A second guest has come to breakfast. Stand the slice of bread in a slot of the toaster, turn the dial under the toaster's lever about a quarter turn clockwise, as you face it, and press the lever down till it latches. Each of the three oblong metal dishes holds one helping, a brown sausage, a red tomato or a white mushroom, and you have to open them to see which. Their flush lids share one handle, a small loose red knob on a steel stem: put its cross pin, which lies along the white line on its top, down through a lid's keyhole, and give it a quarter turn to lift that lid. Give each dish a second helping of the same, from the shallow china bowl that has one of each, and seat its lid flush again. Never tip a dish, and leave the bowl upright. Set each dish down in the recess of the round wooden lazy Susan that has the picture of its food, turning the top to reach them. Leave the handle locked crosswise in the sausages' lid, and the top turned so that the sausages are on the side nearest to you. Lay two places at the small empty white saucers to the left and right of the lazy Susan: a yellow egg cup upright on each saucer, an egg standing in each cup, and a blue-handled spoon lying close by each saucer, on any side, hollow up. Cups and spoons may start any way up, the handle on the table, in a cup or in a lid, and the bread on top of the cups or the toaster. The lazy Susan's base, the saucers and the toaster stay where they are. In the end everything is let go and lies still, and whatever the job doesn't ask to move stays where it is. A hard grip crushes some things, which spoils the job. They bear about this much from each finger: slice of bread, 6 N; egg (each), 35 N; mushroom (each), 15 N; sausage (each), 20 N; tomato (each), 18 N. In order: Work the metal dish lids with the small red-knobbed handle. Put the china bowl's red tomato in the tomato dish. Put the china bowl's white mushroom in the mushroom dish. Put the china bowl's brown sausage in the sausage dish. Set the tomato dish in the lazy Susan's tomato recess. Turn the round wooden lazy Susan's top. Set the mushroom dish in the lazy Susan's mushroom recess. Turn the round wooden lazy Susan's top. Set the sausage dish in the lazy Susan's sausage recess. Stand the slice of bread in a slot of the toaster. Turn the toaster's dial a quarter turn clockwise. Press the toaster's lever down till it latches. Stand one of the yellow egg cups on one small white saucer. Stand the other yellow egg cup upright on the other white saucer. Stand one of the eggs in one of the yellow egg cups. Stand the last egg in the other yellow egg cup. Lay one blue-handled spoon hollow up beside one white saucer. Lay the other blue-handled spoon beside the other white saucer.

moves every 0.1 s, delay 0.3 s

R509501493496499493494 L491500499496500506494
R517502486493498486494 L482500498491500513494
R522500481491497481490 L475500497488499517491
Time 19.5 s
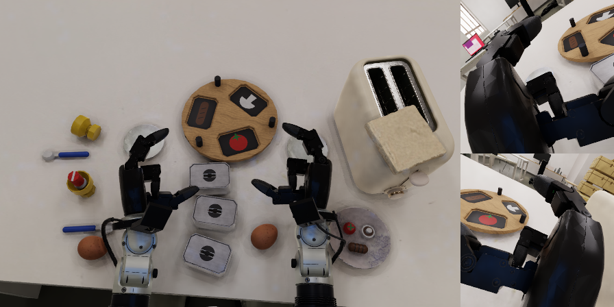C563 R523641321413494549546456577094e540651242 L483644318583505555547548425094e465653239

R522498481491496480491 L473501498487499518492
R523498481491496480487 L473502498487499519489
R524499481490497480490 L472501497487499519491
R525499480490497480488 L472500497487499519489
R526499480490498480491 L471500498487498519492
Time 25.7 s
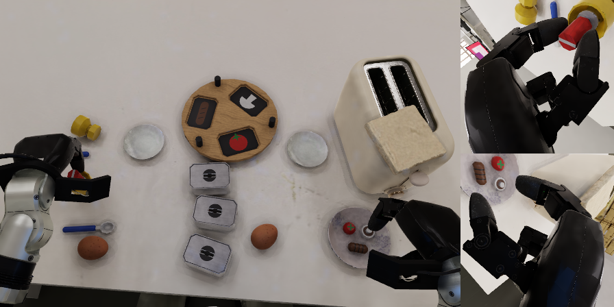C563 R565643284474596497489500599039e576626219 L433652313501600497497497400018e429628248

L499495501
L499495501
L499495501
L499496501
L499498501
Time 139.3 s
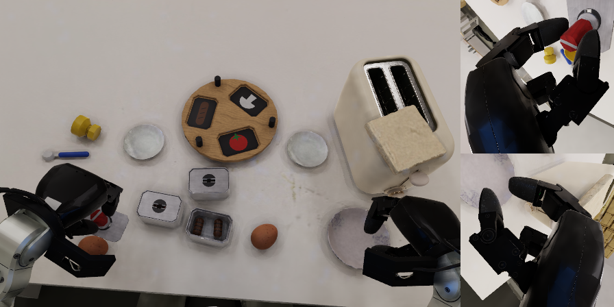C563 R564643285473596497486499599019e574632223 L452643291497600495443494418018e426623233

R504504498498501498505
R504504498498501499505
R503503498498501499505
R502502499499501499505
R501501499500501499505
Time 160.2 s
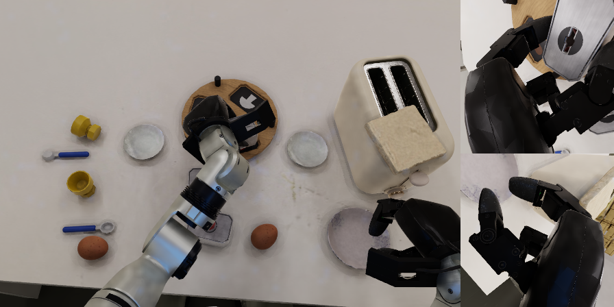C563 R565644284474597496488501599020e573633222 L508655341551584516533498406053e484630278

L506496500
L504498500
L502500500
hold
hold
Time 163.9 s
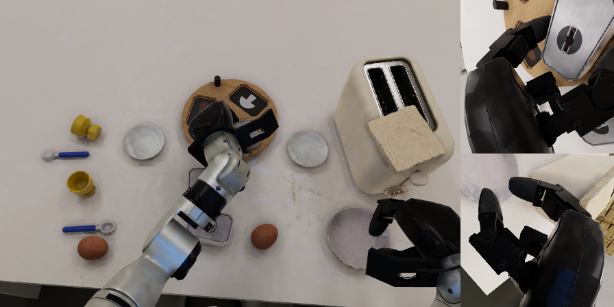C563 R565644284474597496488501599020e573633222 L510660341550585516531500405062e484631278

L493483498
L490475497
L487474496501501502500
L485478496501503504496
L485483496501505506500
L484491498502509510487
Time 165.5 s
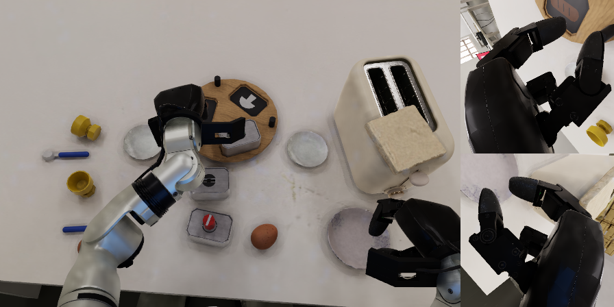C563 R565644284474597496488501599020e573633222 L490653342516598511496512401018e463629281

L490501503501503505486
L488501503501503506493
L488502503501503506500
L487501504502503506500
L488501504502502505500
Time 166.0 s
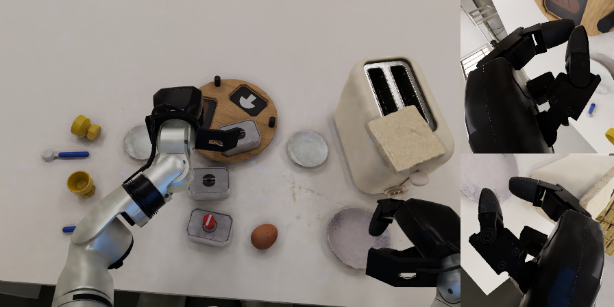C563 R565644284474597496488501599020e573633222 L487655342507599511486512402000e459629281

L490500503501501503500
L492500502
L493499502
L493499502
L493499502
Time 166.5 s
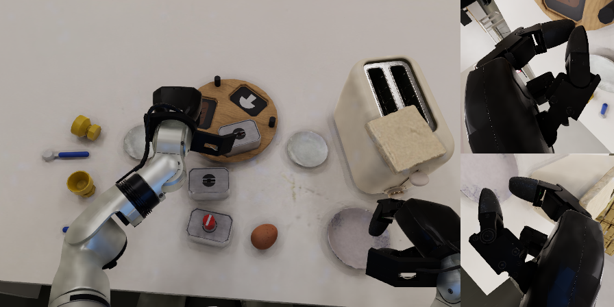C563 R565644284474597496488501599020e573633222 L485656343502599512480513403000e458628281

L493499502
L494498502
L497498501
L498499501
hold
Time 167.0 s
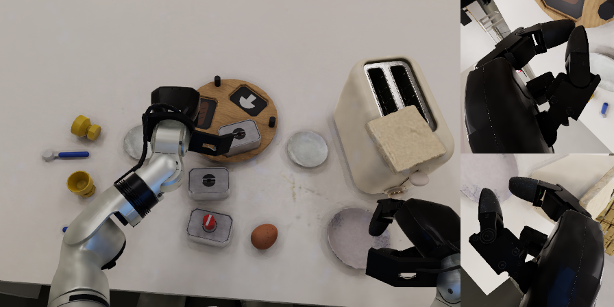C563 R565644284474597496488501599020e573633222 L484656343501599512480512403000e457628280

hold
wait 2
L501507499
L501514499
L501519499
L502520499
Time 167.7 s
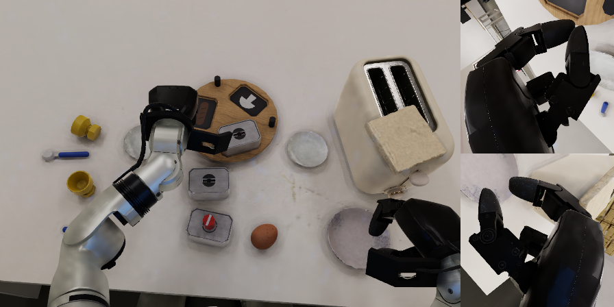C563 R565644284474597496488501599020e573633222 L483656343502599513481513403000e457628280

L505513497
L508507495
L516502488500503499500
L523501481500507500500
L530500478500509500500
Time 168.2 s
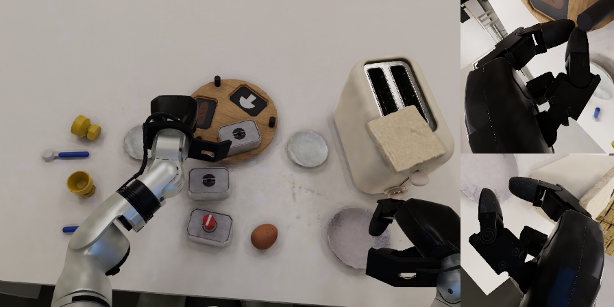C563 R565644284474597496488501599020e573633222 L483662343501599513482513402000e458631279

L532500479500510500500
L530500484500509500500
L529500486499510500500
L528501489499510500500
L527500491500510500500
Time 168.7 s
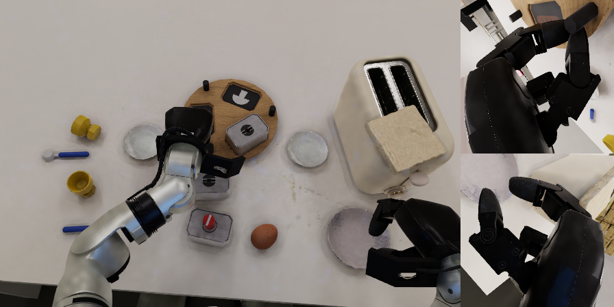C563 R565644284474597496488501599020e573633222 L492663335503599513473514405000e459634277

L529500492500510500500
L531501493499511500500
L531501497499510500500
L530502500499510500500
L529503502499509500500
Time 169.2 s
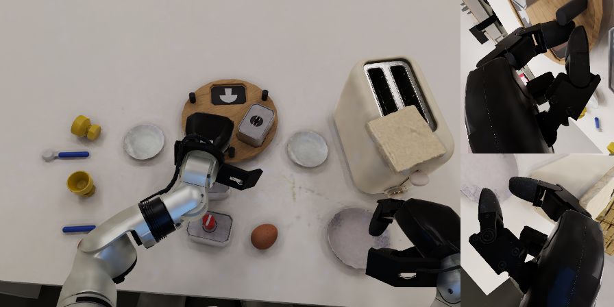C563 R565644284474597496488501599020e573633222 L501662332504599513463514408000e462634278

L526503503498509500500
L523503503498508500500
L519503503498506500500
L515503503498504500500
L512502503499503500500
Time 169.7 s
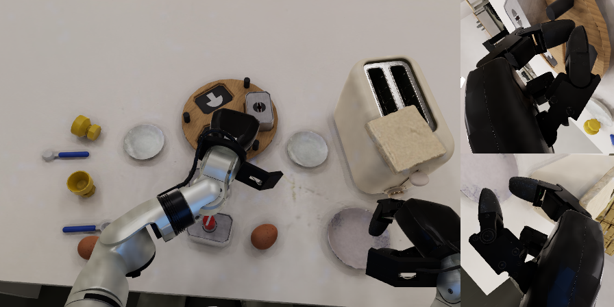C563 R565644284474597496488501599020e573633222 L513662334505599513452514414000e469632280

L511502503499503499500
L510502502499503499500
L510502502498503499500
L510501502498504500500
L509501501499503500500
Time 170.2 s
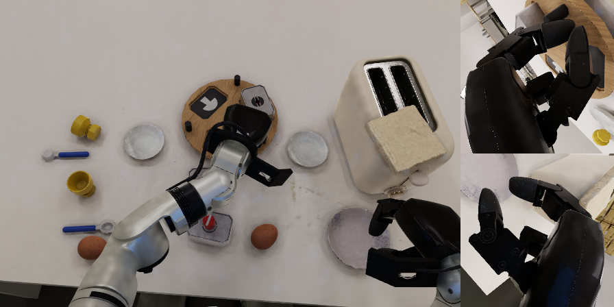C563 R565644284474597496488501599020e573633222 L517662336506599513448514416000e474630281

L507501499
L505501498
L505501497
L505501497
L505500497
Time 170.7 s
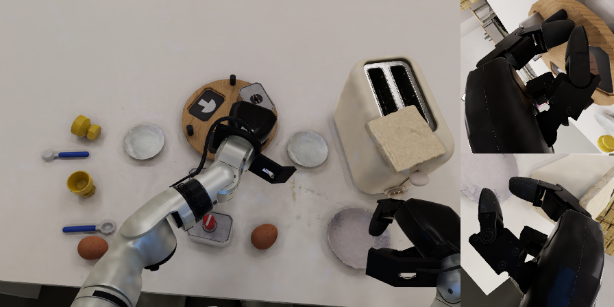C563 R565644284474597496488501599020e573633222 L518663337506599512446513417000e476628282

L504500498
L503500498
L502500499
hold
hold
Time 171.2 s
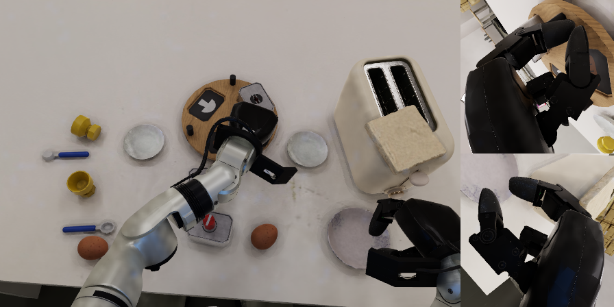C563 R565644284474597496488501599020e573633222 L519663337507599511446513417000e477628282

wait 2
L499500498
L497500495
L498498496
L497496499
L498492501
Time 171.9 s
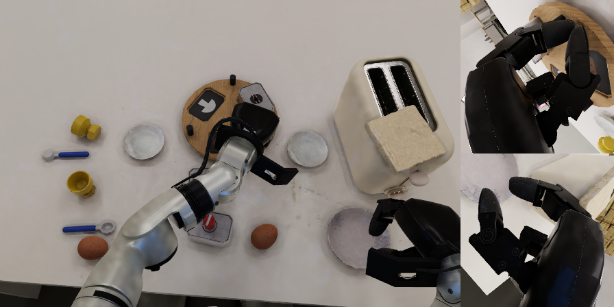C563 R565644284474597496488501599020e573633222 L520663336507599511445513418000e476628282

L498488502
L493480503
L488474503
L477477507502497501500
L470483511502496502500
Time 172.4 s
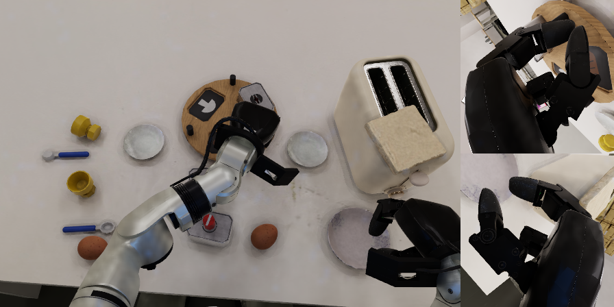C563 R565644284474597496488501599020e573633222 L519660335506599511445512418000e474628282

L464492514502496503500
L462497515502496503500
L464500515502496502500
L463502516502496502500
L460504516501495502500
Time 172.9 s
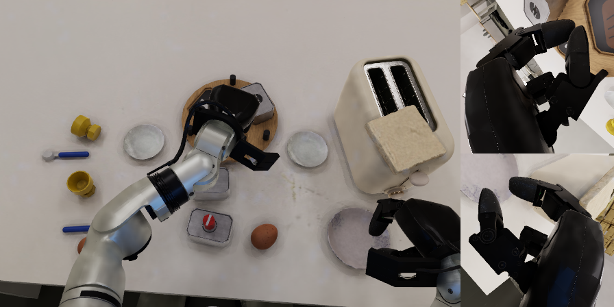C563 R565644284474597496488501599020e573633222 L506653341501599514448512416000e466625284

L462504515501495502500
L473502510501496501500
L476502509501497501500
L477501509501497501500
L477501509501497501500
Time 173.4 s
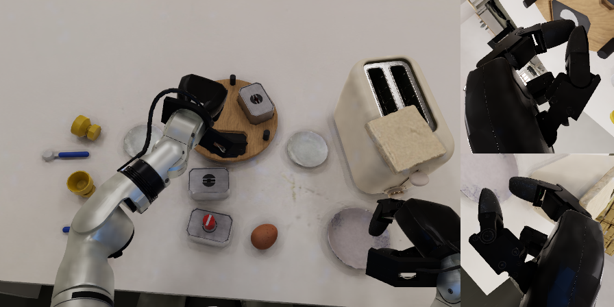C563 R565644284474597496488501599020e573633222 L493654346496599516451512414000e461624284

L481499508501497500500
L483498507501497500500
L485498506501497500500
L486498506501497500500
L487498505
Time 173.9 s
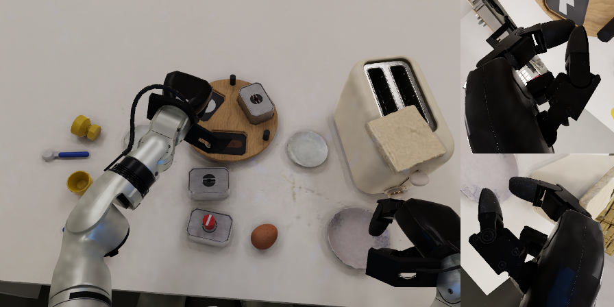C563 R565644284474597496488501599020e573633222 L486656349493598517452511413000e460623284

L487498505
L488498505501498500500
L490497504
L492497503
L494497502
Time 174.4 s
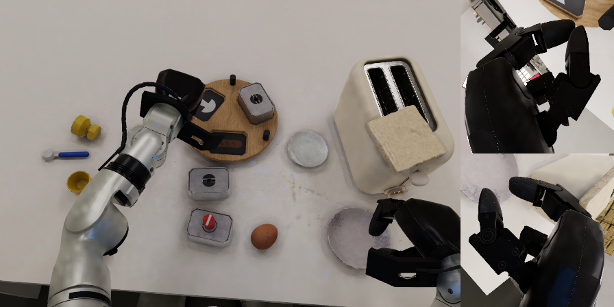C563 R565644284474597496488501599020e573633222 L482656351492598517454511412000e459622284

L494497502
L494497502
L494497502
L496498502
L498498501
hold
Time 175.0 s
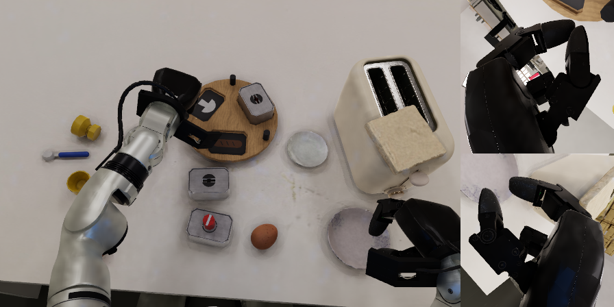C563 R565644284474597496488501599020e573633222 L481656352491598517454511412000e459622284

hold
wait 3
L500508500
L500515500
L498520500
L499523499
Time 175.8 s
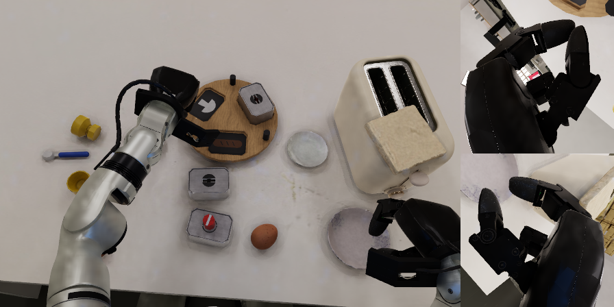C563 R565644284474597496488501599020e573633222 L480656352492598518455512412000e459622284

L501517495
L502510492
L508504482
L512502475
L520501470
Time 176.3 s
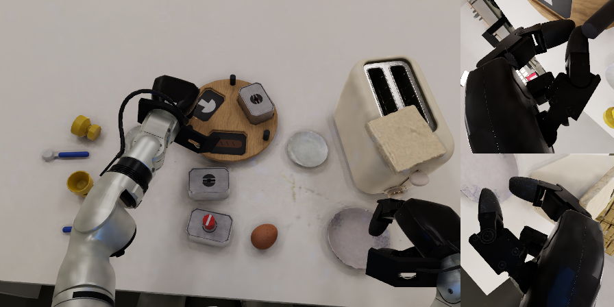C563 R565644284474597496488501599020e573633222 L480662351493598517456513411000e461624283

L526499471
L528498475
L528498478
L525499482
L524500484
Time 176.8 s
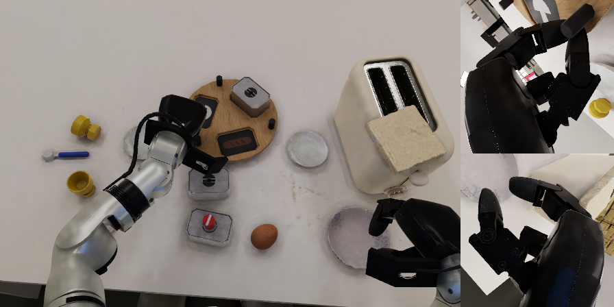C563 R565644284474597496488501599020e573633222 L486663340492598516456511411000e455630279

L523501487
L523502488
L523502490
L521502492
L518502494500502500500
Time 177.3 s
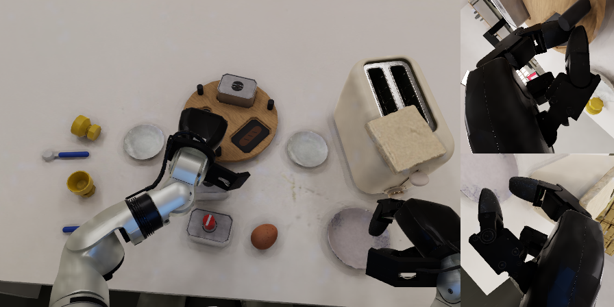C563 R565644284474597496488501599020e573633222 L495662333492598518456513411000e458632278

L514502497
L512502498
L511502498
L511502498
L508502498
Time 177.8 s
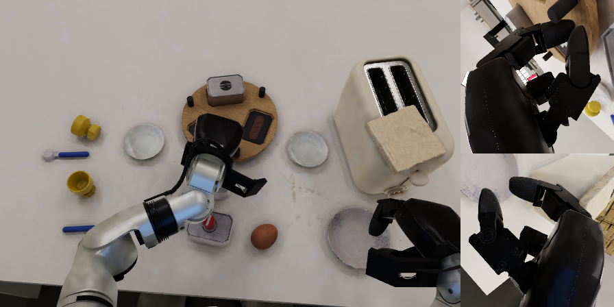C563 R565644284474597496488501599020e573633222 L502662331493598517456512411000e462633278

L509502498
L510502498
L508502498
L506502498
L505502498
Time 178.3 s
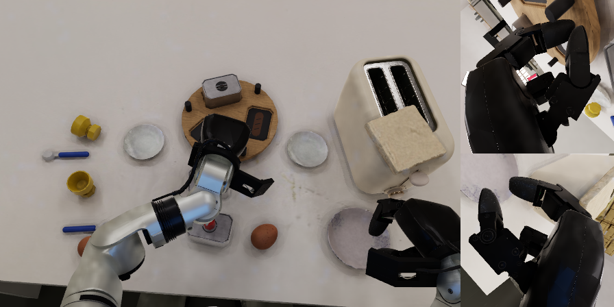C563 R565644284474597496488501599020e573633222 L505662331493598517456512411000e465633279

L505501498
L504501498
L504502498
L504501498
L502501498
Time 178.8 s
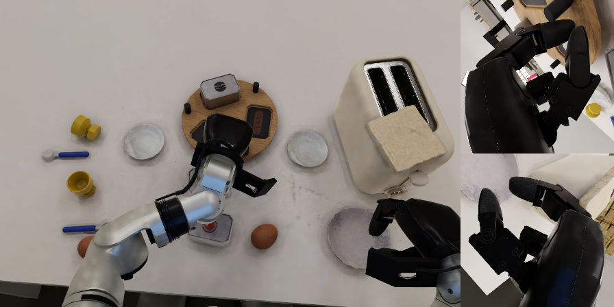C563 R565644284474597496488501599020e573633222 L505662331493598517456512411000e466633279

L501501499
hold
hold
L498501498
L495501497
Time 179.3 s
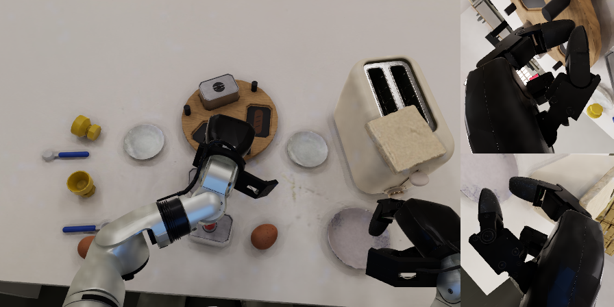C563 R565644284474597496488501599020e573633222 L506662331492598518455513412000e466633279

L496498498
L496495501
L496490503
L497485504
L497477501502498499500
L495472499501496498500
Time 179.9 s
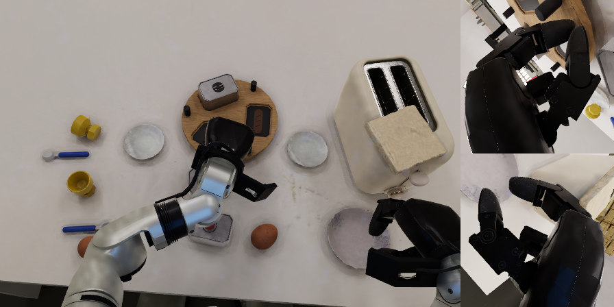C563 R565644284474597496488501599020e573633222 L506663330492598516454511412000e465633279

L492475496500493495514
L491481493498491493513
L489490490497487490525
L487497489496484489522
L485501488495482488532
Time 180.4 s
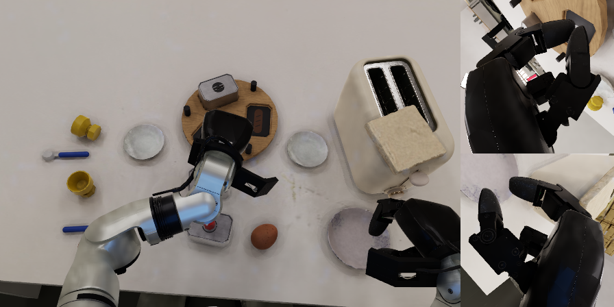C563 R565644284474597496488501599020e573633222 L505654328495599514458510410002e463631280

L485501488495482487527
L486501488496483488535
L487500491497485490528
L488500493498487492521
L491499497499491495514
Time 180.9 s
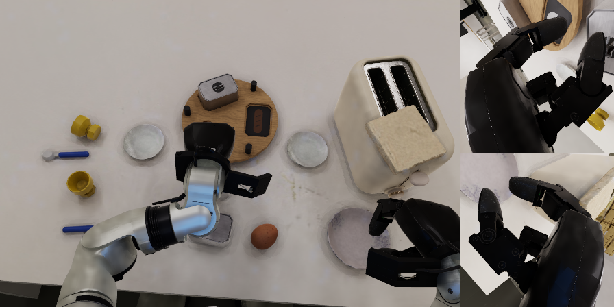C563 R565644284474597496488501599020e573633222 L500656321509600504481505402032e461633278

L492499498499493496526e500508493
L492500497499493496524e501510492
L491500497500492496518
L492499498500492496512
L493499496499492495509
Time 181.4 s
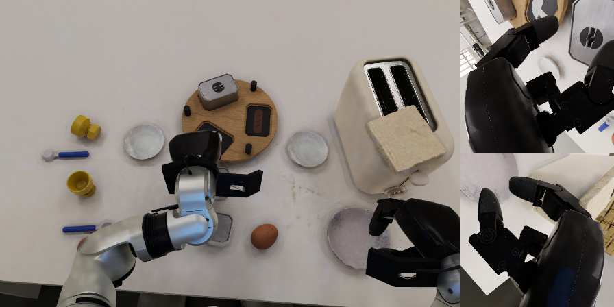C563 R565644284474597496488501599020e573633222 L497657318518598500494501400058e461636276

L495499498499494496507
L496499500500497498506e502506495
L497499501501498500505e502506495
L496498502502498500505
L496498503
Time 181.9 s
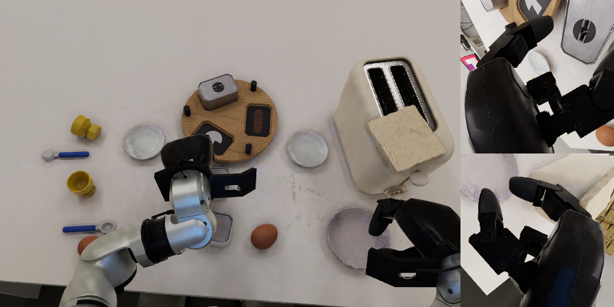C563 R565644284474597496488501599020e573633222 L496657316523597499502499400065e461638274

L497499502
L498500501
hold
hold
hold
